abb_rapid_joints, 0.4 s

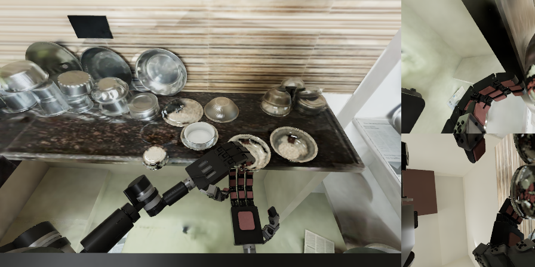R joints 100 -99 -137 -26 51 -67 151, 382 -213 9, 54 -74 40, 63 67 39, 117, tips -36 84 169, 72 207 224, 70 235 199, 67 254 167. L joints 53 97 132 49 26 30 134, 485 -111 -39, -34 -91 -25, -94 32 14, 117, tips -32 -92 163, 57 -217 210, 53 -243 185, 50 -260 152. Torso joints 76. Base. Camera 110 1 685, 66 1 -75, 0 -100 -1
T_ROB_R: MoveAbsJ [100.1,-99.0,-136.6,-26.4,50.8,-67.2,151.1], vmax, fine, tool0;
T_ROB_R: g_MoveTo 117.0;
T_ROB_R: Set_thumb [-35.6,83.9,168.9];
T_ROB_R: Set_index [71.5,207.5,223.9];
T_ROB_R: Set_middle [69.6,235.3,199.3];
T_ROB_R: Set_ring [67.2,254.2,167.0];
T_ROB_L: MoveAbsJ [53.3,97.1,132.3,49.3,25.7,29.6,134.0], vmax, fine, tool0;
T_ROB_L: g_MoveTo 117.4;
T_ROB_L: Set_thumb [-32.1,-92.4,162.9];
T_ROB_L: Set_index [57.5,-216.8,210.3];
T_ROB_L: Set_middle [53.3,-243.4,185.0];
T_ROB_L: Set_ring [50.4,-260.2,151.9];
Set_torso [76.0];
Set_base [0.0,0.0,0.0];

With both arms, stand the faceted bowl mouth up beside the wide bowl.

T_ROB_R: MoveAbsJ [99.6,-98.0,-136.6,-27.7,50.8,-66.8,151.2], vmax, fine, tool0;
T_ROB_R: g_MoveTo 116.8;
T_ROB_R: Set_thumb [-35.2,84.3,168.7];
T_ROB_R: Set_middle [70.0,234.7,198.8];
T_ROB_R: Set_ring [67.4,254.1,166.9];
T_ROB_L: MoveAbsJ [52.5,99.1,131.1,48.5,26.2,25.5,135.4], vmax, fine, tool0;
T_ROB_L: g_MoveTo 116.8;
T_ROB_L: Set_thumb [-32.1,-92.6,162.6];
T_ROB_L: Set_index [58.0,-216.8,210.3];
T_ROB_L: Set_middle [53.8,-243.4,184.9];
T_ROB_L: Set_ring [50.2,-260.1,151.8];
Set_base [0.2,0.2,0.0];
